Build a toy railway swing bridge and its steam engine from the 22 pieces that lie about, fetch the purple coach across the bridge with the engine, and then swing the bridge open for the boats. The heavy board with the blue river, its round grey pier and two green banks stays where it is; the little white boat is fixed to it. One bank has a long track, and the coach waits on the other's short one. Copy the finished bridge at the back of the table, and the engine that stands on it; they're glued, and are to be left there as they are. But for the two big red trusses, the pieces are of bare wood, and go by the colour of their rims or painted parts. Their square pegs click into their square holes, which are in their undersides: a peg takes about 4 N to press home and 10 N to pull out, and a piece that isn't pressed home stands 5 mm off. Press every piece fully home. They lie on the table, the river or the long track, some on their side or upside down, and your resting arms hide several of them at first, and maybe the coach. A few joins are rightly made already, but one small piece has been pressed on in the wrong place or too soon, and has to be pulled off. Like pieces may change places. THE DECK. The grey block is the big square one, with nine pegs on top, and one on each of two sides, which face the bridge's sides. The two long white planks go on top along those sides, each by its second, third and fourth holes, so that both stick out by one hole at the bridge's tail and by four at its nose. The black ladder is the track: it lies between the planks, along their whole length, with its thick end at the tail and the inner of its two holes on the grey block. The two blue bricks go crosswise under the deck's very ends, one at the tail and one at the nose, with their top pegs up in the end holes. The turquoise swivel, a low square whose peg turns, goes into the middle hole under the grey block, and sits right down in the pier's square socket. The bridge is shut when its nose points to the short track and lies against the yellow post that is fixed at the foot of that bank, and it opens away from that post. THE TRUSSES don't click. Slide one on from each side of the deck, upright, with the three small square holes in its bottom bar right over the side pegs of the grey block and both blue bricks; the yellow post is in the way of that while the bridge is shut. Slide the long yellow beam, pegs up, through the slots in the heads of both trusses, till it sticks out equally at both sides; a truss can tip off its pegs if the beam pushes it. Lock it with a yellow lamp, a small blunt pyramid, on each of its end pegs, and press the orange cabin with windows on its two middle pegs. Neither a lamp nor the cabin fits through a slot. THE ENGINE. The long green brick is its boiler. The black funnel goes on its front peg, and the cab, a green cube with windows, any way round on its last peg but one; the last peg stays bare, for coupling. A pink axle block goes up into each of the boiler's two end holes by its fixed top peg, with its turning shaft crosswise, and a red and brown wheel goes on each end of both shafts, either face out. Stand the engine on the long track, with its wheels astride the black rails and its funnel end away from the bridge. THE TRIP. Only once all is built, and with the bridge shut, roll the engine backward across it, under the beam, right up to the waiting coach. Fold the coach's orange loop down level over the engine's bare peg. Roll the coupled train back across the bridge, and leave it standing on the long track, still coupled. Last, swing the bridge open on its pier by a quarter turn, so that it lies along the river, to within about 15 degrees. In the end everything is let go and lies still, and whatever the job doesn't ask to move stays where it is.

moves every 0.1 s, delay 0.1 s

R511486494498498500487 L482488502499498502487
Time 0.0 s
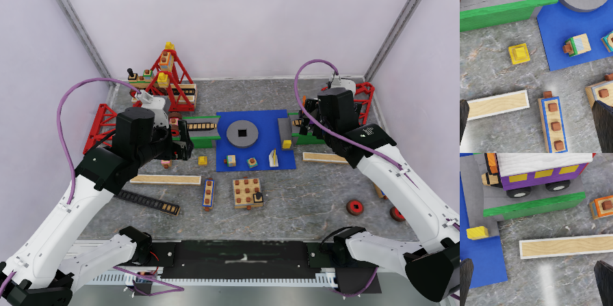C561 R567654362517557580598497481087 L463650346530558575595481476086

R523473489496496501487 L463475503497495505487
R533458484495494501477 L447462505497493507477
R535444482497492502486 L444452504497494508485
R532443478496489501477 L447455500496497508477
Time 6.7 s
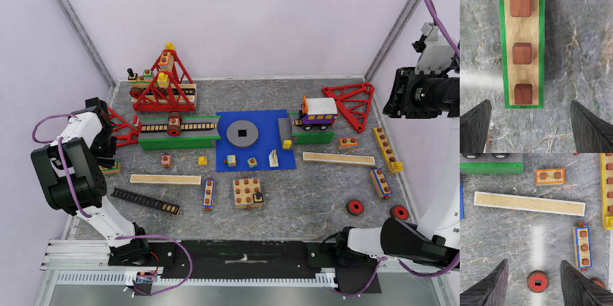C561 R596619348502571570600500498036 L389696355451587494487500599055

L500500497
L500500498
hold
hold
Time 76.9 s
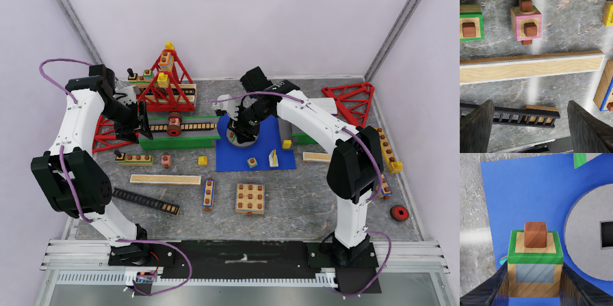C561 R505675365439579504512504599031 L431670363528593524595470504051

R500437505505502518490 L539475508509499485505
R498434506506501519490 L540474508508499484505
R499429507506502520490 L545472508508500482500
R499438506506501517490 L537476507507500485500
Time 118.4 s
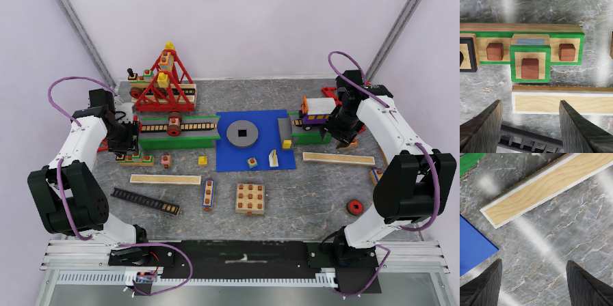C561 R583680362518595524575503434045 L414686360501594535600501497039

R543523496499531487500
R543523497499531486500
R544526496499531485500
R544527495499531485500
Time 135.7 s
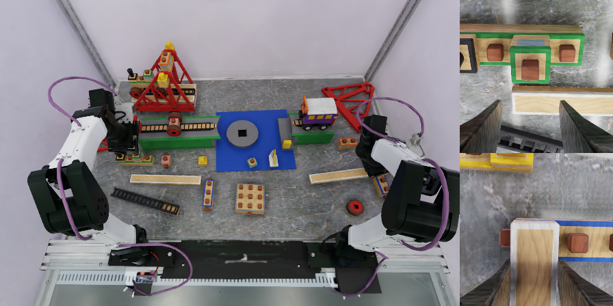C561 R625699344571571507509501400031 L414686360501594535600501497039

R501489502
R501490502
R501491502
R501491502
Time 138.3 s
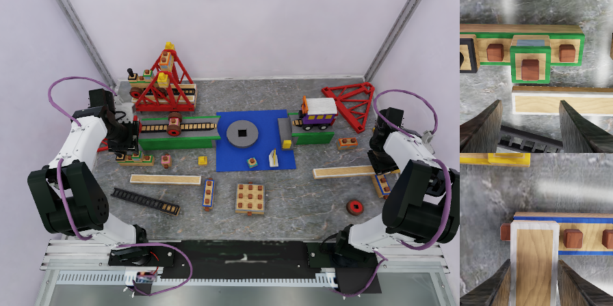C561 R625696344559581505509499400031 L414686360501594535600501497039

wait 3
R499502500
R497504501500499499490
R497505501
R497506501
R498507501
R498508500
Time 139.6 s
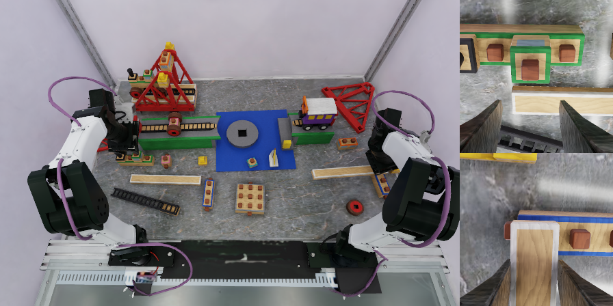C561 R625697344559581506510500401031 L414686360501594535600501497039

R498508497
R498507497
R497507497
R497507496
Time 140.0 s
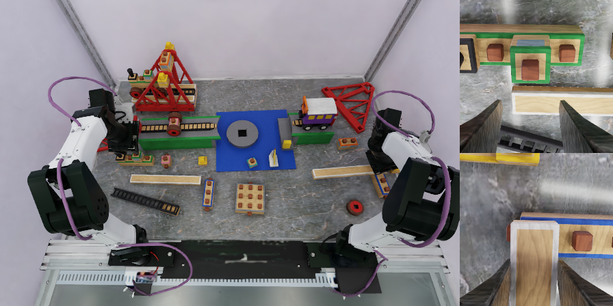C561 R625697345560580506510500400031 L414686360501594535600501497039

R496507496
R496507495
R496507495
R496507495498500503490
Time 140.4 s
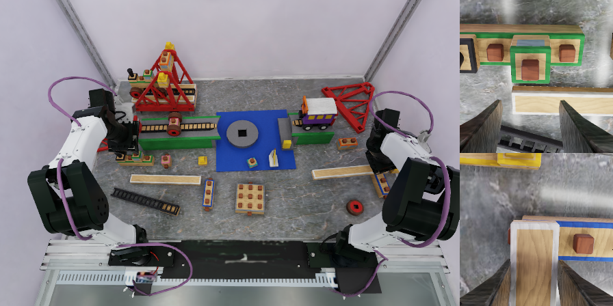C561 R626697345561579506510500401031 L414686360501594535600501497039

R495507495498500503490
R495507495498500503490
R497501497499500502490
R499496499499500501490
R499491498
R499487498
R497486496
R496486495499501501490
R497489498
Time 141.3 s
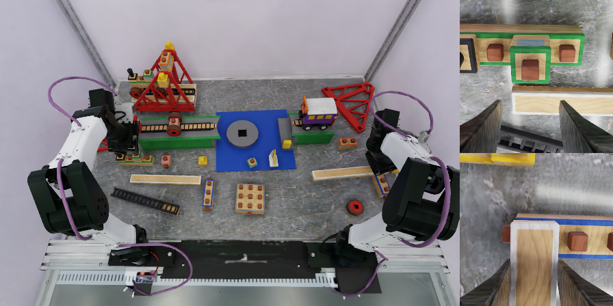C561 R625697344561579504510498401031 L414686360501594535600501497039

R499490501
R500490504504501500490
R501490504504501500490
R501490504504501500490
R501489504504501500490
R501489504504502499490
R501489504504502499490
R501489504504501499490
R502490504504501499490
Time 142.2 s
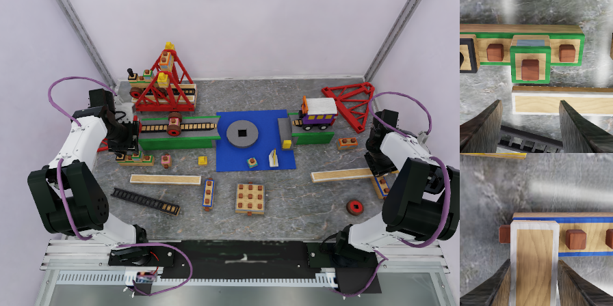C561 R624698343560580503510496401031 L414686360501594535600501497039

R502491504503501499490
R502494504
R501497503
hold
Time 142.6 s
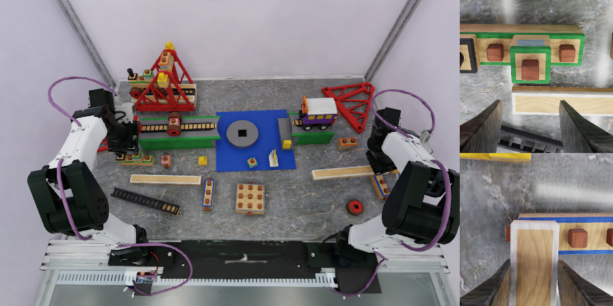C561 R624695344560580505510499400031 L414686360501594535600501497039

hold
hold
R499500497500498500490
R497498495499496499490
R497498494499495499490
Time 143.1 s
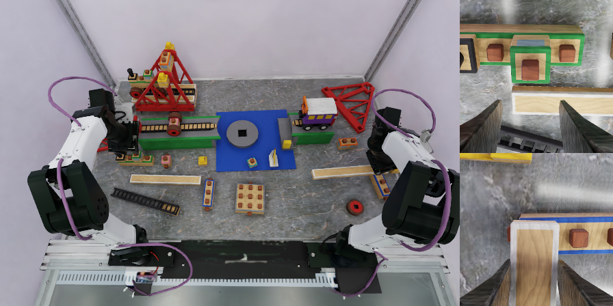C561 R624695344560580505509499400031 L414686360501594535600501497039

R497502494499495500490
R497508493497496500490
R496511494497496500490
R497510496497497500490
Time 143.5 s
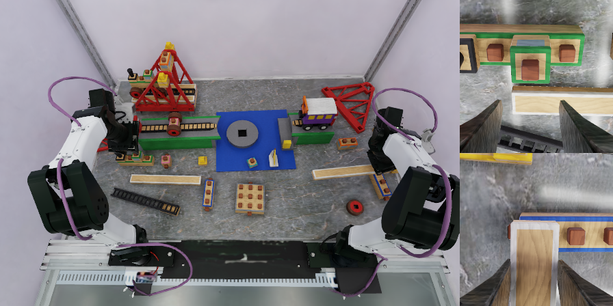C561 R624693343561579507511501401031 L414686360501594535600501497039

R498509497498497500490
R498507497498497500490
R498507497498497500490
R498507497498497500490
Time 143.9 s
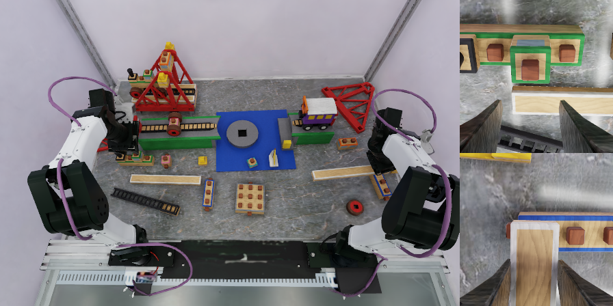C561 R624694343561579507511500401031 L414686360501594535600501497039

R498506497498497500490
R499504499
hold
hold
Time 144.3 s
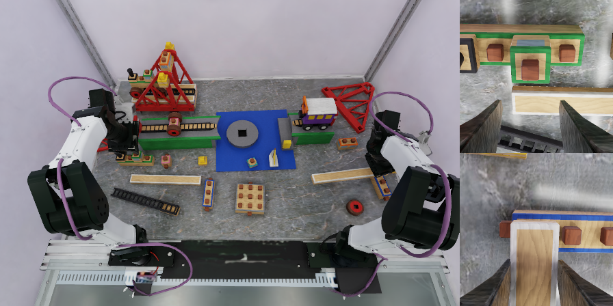C561 R624695342561579507514498401031 L414686360501594535600501497039

hold
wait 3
R499502498
R499505498500502500490
R500506498
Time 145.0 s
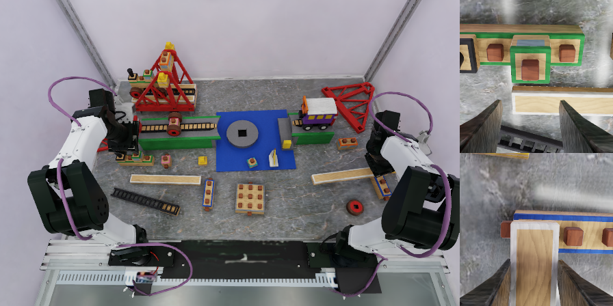C561 R624696342561579507514498401031 L414686360501594535600501497039

R500505500
R501505501
R502506501
R502505501
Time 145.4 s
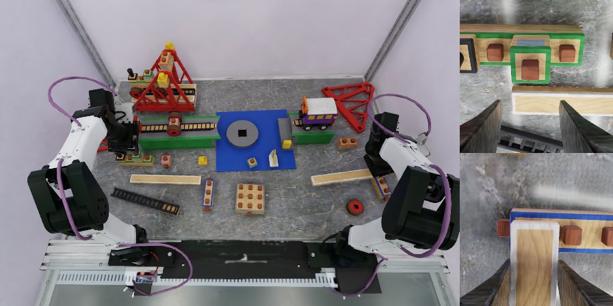C561 R623697342561579507514498401031 L414686360501594535600501497039

R502504501
R501504500
R501504500
R501504499
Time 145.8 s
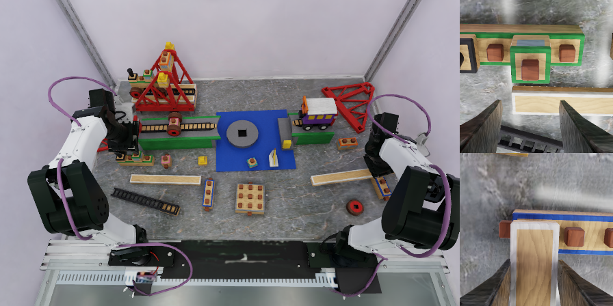C561 R623697342561579508514499401031 L414686360501594535600501497039

R501504499
R501504499
R501503499
R501503498
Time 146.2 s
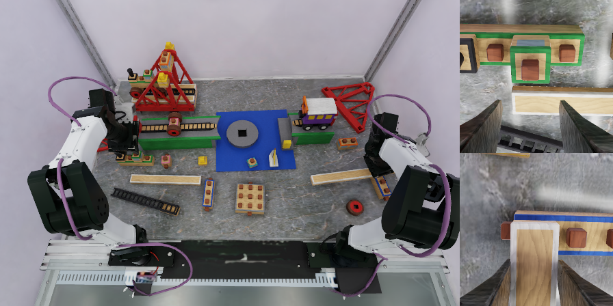C561 R624697342561579508514500401031 L414686360501594535600501497039

R500503497
R499503497
R499500498
R500498499
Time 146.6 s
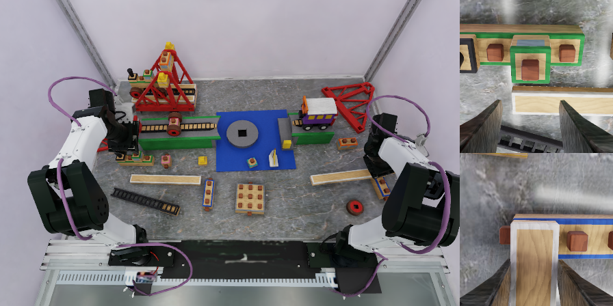C561 R624698342561579507513499401031 L414686360501594535600501497039

R500498499
R500498499
R499498499
R499498500
R500498500
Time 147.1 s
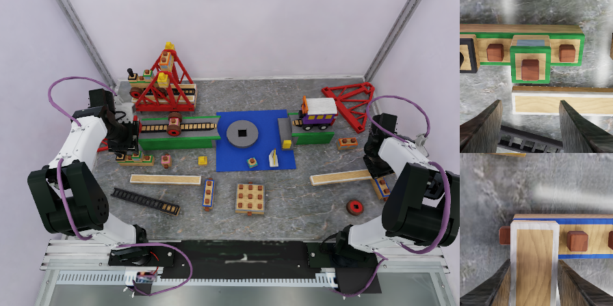C561 R624699342561579506513498401031 L414686360501594535600501497039

R500498500
R500498500
R500498501
R500498500
hold
R500498501
R500498501
R501499502
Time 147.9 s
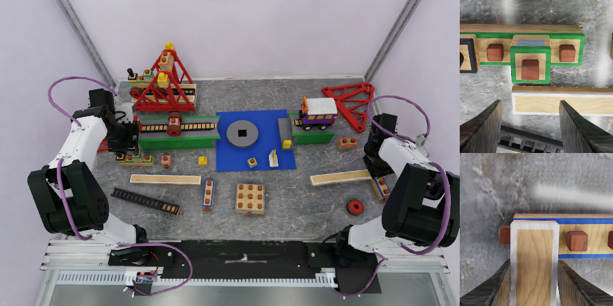C561 R623698342561579506513498401031 L414686360501594535600501497039

R501499502
R501501501
R501503501
R499507498499500501490
R497511496498500502490
R497511496
R496512495497499502490
R495514493496499503490
R493516491495499504490
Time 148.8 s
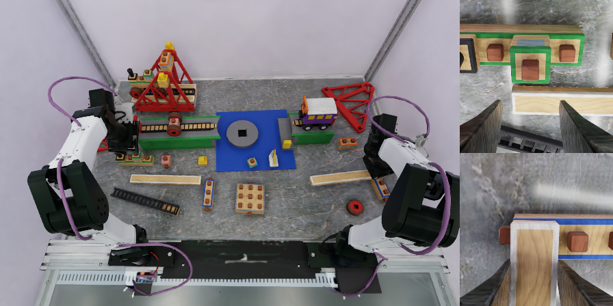C561 R623699341560579506513498401031 L414686360501594535600501497039

R492518489494499505490
R491520488493499505490
R491520488493499506490
R491520488493499505490
R491520488493499505490
R491520488493499505490
R491520487493499505490
R492520487493499505490
R491520487493499505490
R491519487493499506490
R491519487493499506490
R493517489494499505490
R493515492495499504490
R494513493496499503490
R495511495497499503490
R497509496498500502490
R498507498499500501490
R498507499
R498506500
R495511495497499503490
R493515491495499504490
R491518488494499505490
R490518488494499505490
R489521485493499506490
R488523484492499507490
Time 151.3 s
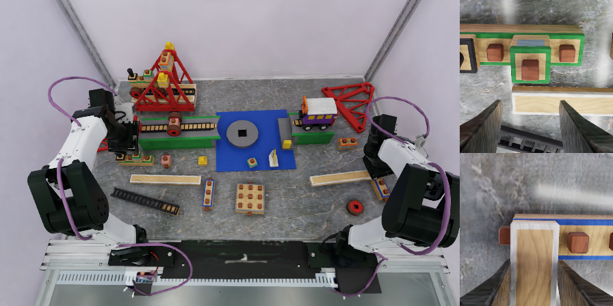C561 R623699341560579507513499401031 L414686360501594535600501497039

R486524482491499508490
R485526480489499509490
R484527478488498510490
R483529477488498510490
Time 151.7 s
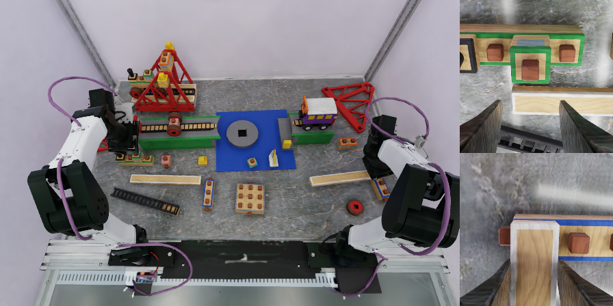C561 R623699341561579507513499401031 L414686360501594535600501497039

R483528478488498510490
R483528478488498510490
R485525479488499509490
R485525479489499509490
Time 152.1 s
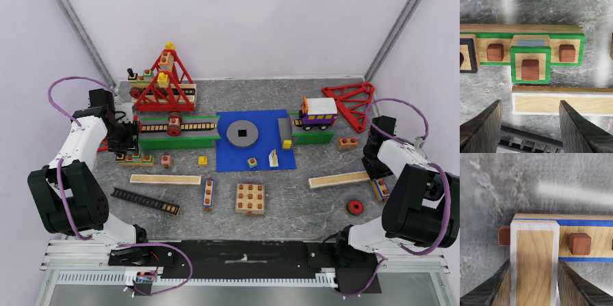C561 R622700341560580507513499401031 L414686360501594535600501497039

R485525479489499509490
R486525479488499509490
R486525479488499508490
R486525479488499508490
R486522481490499506490
R487520483491499504490
R488517486493499501490
R489514488494499499490
R491511489495499498490
R492509491496499497490
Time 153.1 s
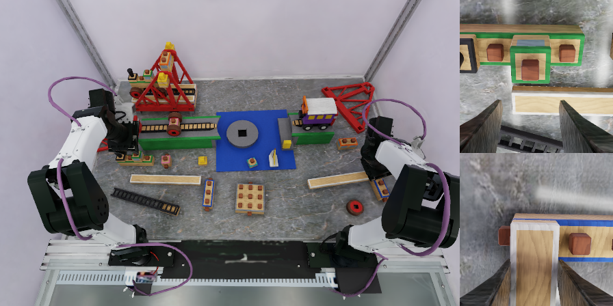C561 R622700341562578507513499401031 L414686360501594535600501497039

R493507493497500496490
R495504495499500494490
R498501497500500493490
R500498500501501492490
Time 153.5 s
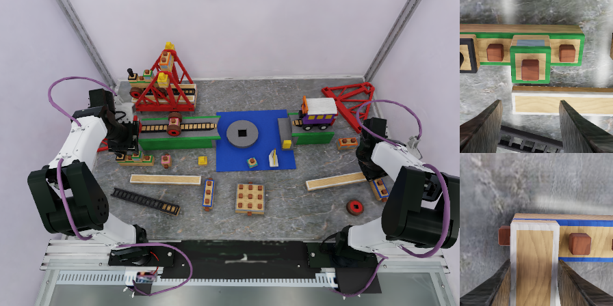C561 R621700341565575508514499401031 L414686360501594535600501497039

R502498500501501493490
R503498500501501494490
R505499499501502495490
R506499499501502495490
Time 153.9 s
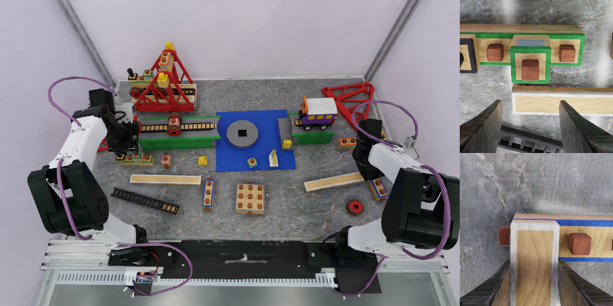C561 R620700341567574509515499401031 L414686360501594535600501497039

R506499499500502495490
R506498499500502495490
R505499499500502495490
R503499500500501497490
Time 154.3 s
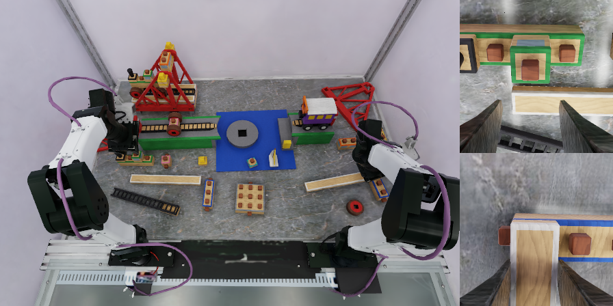C561 R620700341568572509514499401031 L414686360501594535600501497039

R502500501
hold
hold
hold
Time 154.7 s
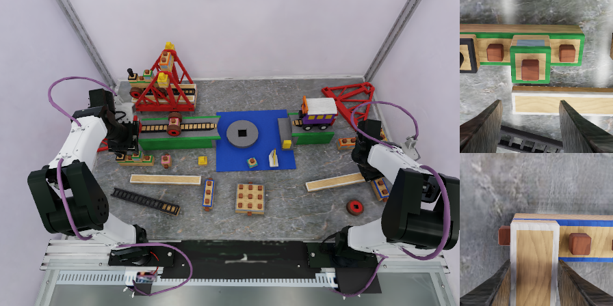C561 R621699341570571508513499401031 L414686360501594535600501497039

hold
hold
R500501500500500500508
hold
R500500500500500500517
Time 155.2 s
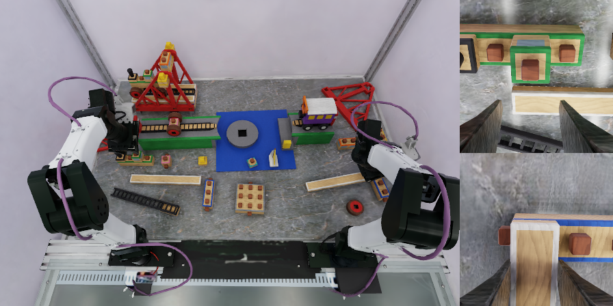C561 R621699341570571509513499401031 L414686360501594535600501497039

R500500500500500500516
R500500500500500500513
hold
hold
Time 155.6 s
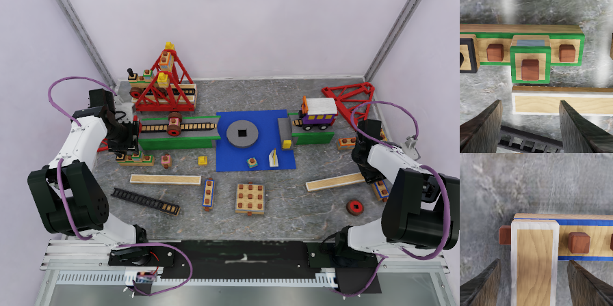C561 R621699341570571509513499401047 L414686360501594535600501497039

hold
R494487499
R489474498
R476468497499497502500
R467464498501494503500
R463469494500493504500
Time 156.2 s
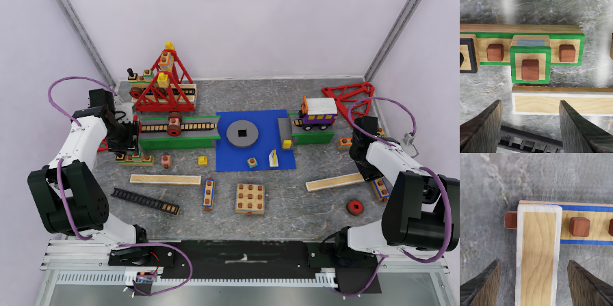C561 R617695342570571510516499401047 L414686360501594535600501497039

R459479490498491505500
R457485489496490506500
R454489490496489508500
R452489491497488509500
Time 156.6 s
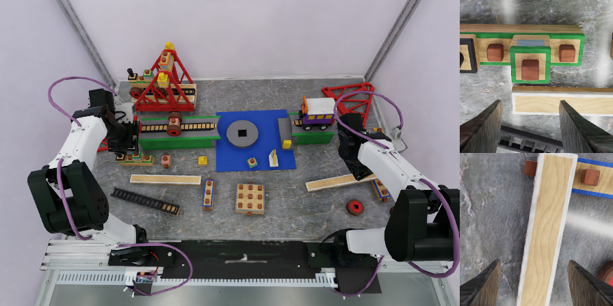C561 R605689341567572517528497404047 L414686360501594535600501497039

R450489491497488510500
R449490491497488510500
R448490491497489511500
R449491490496489511500
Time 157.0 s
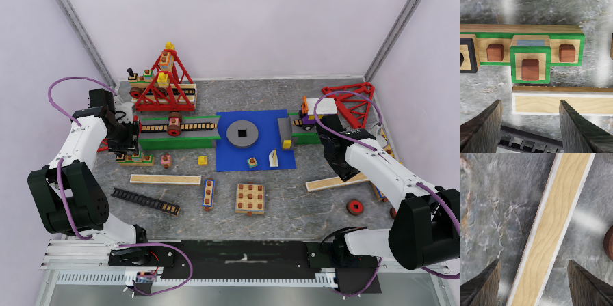C561 R590687341560576525542497410047 L414686360501594535600501497039

R450492489495489511500
R450494489494489510500
R449496489493489510500
R449497488492489509500
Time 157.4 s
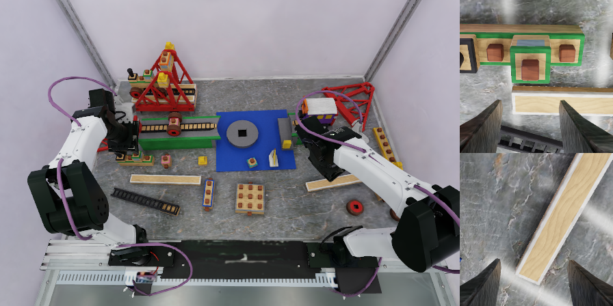C561 R575685340551580533555499417047 L414686360501594535600501497039

R450496488491488509506
R450495488491488508506
R451494488491488508500
R451495487490488508500
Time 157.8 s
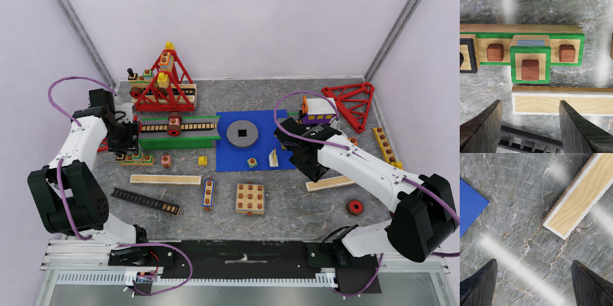C561 R560683339541583536567499426053 L414686360501594535600501497039

R451495486490488508500
R451496486490488507500
R451496486490487507500
R451496486489487506500
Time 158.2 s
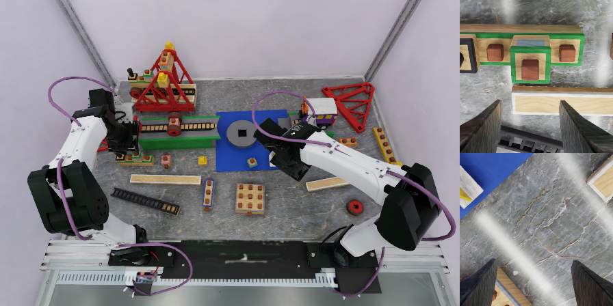C561 R544682339532587538577500436053 L414686360501594535600501497039

R452496486489487506500
R452496486489486505500
R453498485488485505500
R453498485488485504500
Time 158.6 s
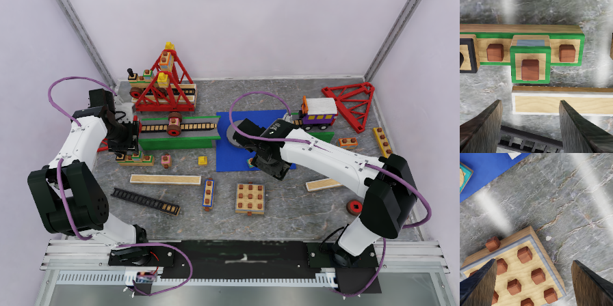C561 R529682338523590537584501446053 L414686360501594535600501497039

R453498485488484504500
R453498484488484503500
R454498484488483503500
R454500484487483503500
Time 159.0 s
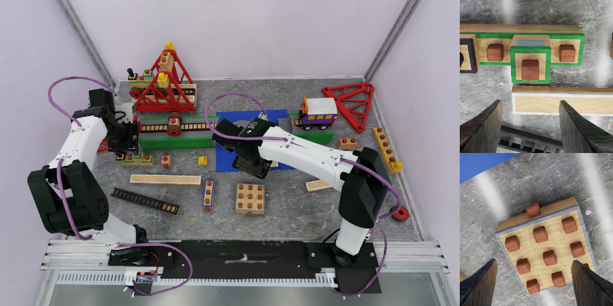C561 R514682337515593534591501458053 L414686360501594535600501497039

R455501483487483503500
R456502483487483502500
R457505482487483502500
R457508482487483501500
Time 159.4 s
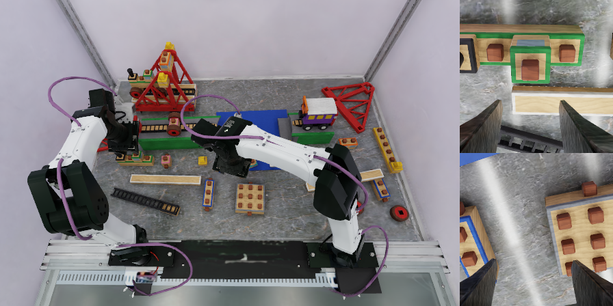C561 R499683336508595530596501471053 L414686360501594535600501497039

R461510482487484501500
R473507483489487500500
R483510484490490500500
R489511485491492500500
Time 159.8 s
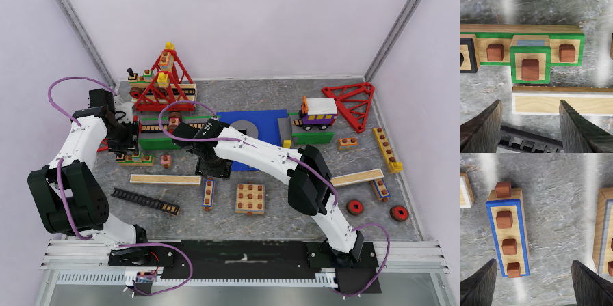C561 R486688335504597526598501483053 L414686360501594535600501497039

R489512487492493501500
R487513488493493501500
R486511489493493502500
R486507490494494503500
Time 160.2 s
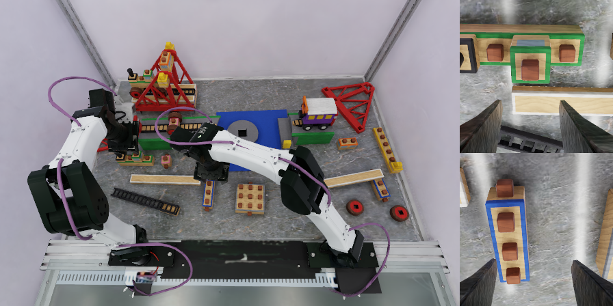C561 R485693334505597522599498487053 L414686360501594535600501497039

R487504491494495504500
R488503492495495504500
R488503492495495504500
R488504492495495503500
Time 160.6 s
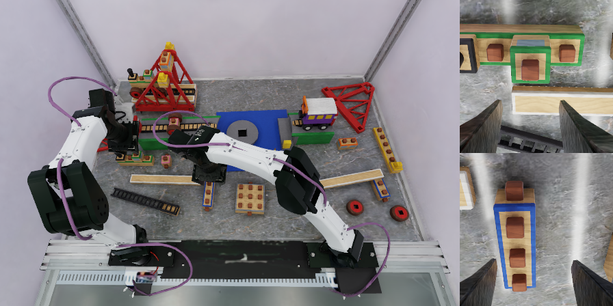C561 R483695333504598521599498489053 L414686360501594535600501497039

R489503491495496503500
R490501491495496503500
R492498491495497503500
R493497491495497503500
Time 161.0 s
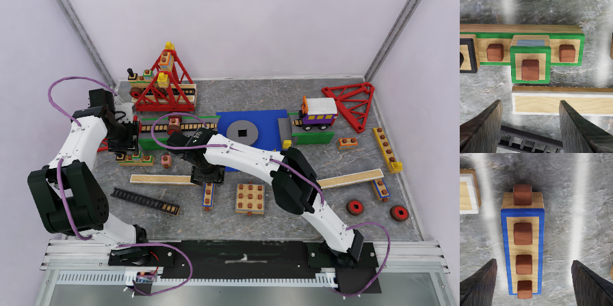C561 R481697333504598521600498490053 L414686360501594535600501497039

R494497492495497503500
R494497491495497503500
R495497492496497502500
R497498495497498501500
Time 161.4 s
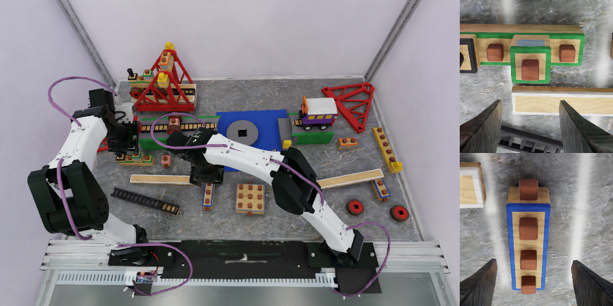C561 R480697332502598519600500492053 L414686360501594535600501497039

R499499496
R502500498
R504501499
R503501499
